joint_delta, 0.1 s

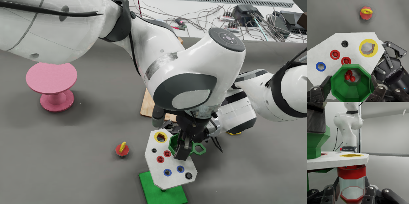R joints 77 51 -36 -125 128 73 -155, 264 40 113, -36 93 3, 93 36 0, 40. L joints -24 13 -45 -119 11 128 -146, 214 -6 204, 0 0 -100, 95 -32 0, 68. Camera -116 197 787, 63 -19 -75, -13 -98 14

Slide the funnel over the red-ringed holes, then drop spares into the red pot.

R500500500500500500500460 L512482496483486504516460
